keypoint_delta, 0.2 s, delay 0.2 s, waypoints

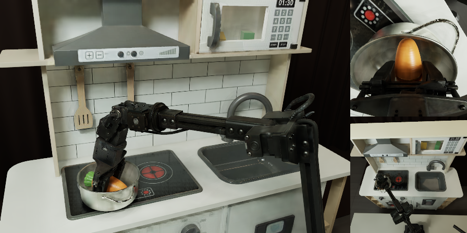R -121 361 523, -24 97 8, -36 -1 -93, 37. Camera 460, 1 38 92, 100 -3 0

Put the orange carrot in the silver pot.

R501504501501501508495500490
